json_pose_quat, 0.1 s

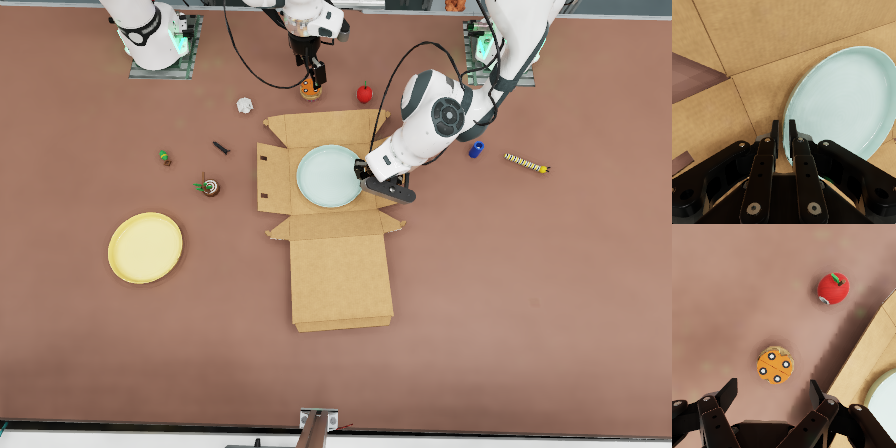R 136 -59 88, 0 0 -100, 85 53 0, 89. L 426 98 35, -5 -35 -94, -16 -92 35, 13. Camera 838 29 927, -32 -1 -95, -2 100 0
{"right": {"position": [0.136, -0.059, 0.088], "rotation": [0.002, 0.486, 0.874, 0.000], "gripper": 0.089}, "left": {"position": [0.426, 0.098, 0.035], "rotation": [0.179, 0.980, -0.085, -0.012], "gripper": 0.013}}

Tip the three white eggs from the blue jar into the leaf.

{"left": {"position": [0.410, 0.137, 0.079], "rotation": [0.125, 0.978, -0.164, -0.006], "gripper": 0.024}}
